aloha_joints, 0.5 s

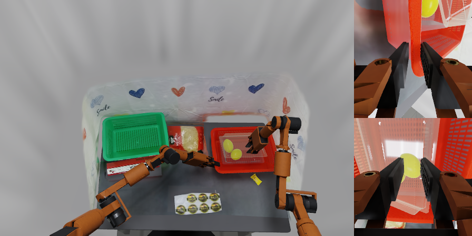R joints 143 -83 -90 -64 8 113 85, 553 -325 149, 7 6 -100, -100 -5 -8, 23. L joints -117 -102 145 -62 -52 47 -41, 483 -159 100, 3 -79 -62, 3 -62 79, 16. Camera 49 54 1330, 50 -1 -87, 1 -100 2
[-2.038, -1.778, 2.528, -1.086, -0.906, 0.824, -0.719, 0.21, 2.487, -1.447, -1.564, -1.122, 0.148, 1.969, 1.481, 0.31]

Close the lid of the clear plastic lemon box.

[-2.038, -1.778, 2.528, -1.086, -0.906, 0.824, -0.717, 0.16, 2.410, -1.441, -1.565, -1.127, 0.159, 1.917, 1.479, 0.32]
